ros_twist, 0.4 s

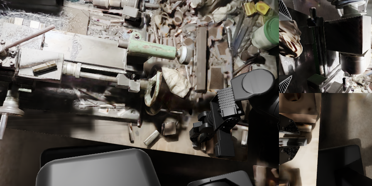R 148 -361 13, -35 -2 -94, 11 99 -6, 26. L 259 436 240, 74 -32 -59, -39 -92 1, 108. Camera 160 1 858, 18 -19 -97, -4 -98 18

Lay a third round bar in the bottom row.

right_twist: {linear: {x: 0.011, y: 0.032, z: 0.099}, angular: {x: 0.00, y: 0.01, z: -0.09}}
right_gripper: {position: 0.026}
left_twist: {linear: {x: 0.000, y: 0.000, z: 0.000}, angular: {x: 0.00, y: 0.00, z: 0.00}}
left_gripper: {position: 0.108}
